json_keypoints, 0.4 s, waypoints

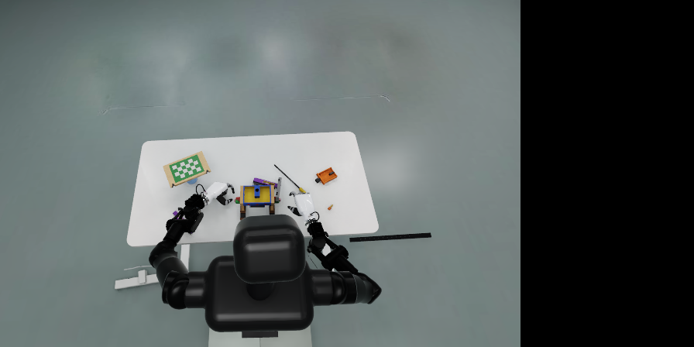R 411 -144 78, 40 72 -56, 88 -14 45, 47, tips -45 116 186, -45 181 203, -49 123 148, -68 130 138, -88 137 128. L 466 131 18, -10 -78 -62, 96 -23 13, 28, tips 36 112 189, 39 176 200, 43 125 148, 65 130 140, 85 134 133. Camera -90 -7 1309, 47 0 -88, -1 -100 0
{"right": {"points": [363.6, -231.2, 145.6, 382.0, -139.9, 63.0, 440.8, -148.9, 93.0], "thumb": [-44.8, 116.3, 186.2], "index": [-45.0, 181.1, 202.9], "middle": [-49.2, 123.4, 148.5], "ring": [-68.3, 130.0, 137.7], "little": [-87.5, 136.8, 127.8]}, "left": {"points": [478.1, 224.2, 91.7, 488.9, 125.1, 20.7, 442.6, 136.2, 14.4], "thumb": [36.1, 111.8, 189.1], "index": [38.9, 176.3, 200.4], "middle": [43.3, 125.0, 147.7], "ring": [64.6, 130.2, 140.5], "little": [85.4, 134.2, 133.0]}}

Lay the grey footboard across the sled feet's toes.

{"right": {"points": [398.4, -235.2, 134.7, 426.0, -138.4, 61.7, 479.0, -147.6, 98.7]}, "left": {"points": [478.0, 224.2, 91.7, 491.1, 124.6, 21.0, 440.4, 136.7, 14.1], "thumb": [36.1, 112.7, 189.0], "index": [39.0, 175.6, 200.4]}}
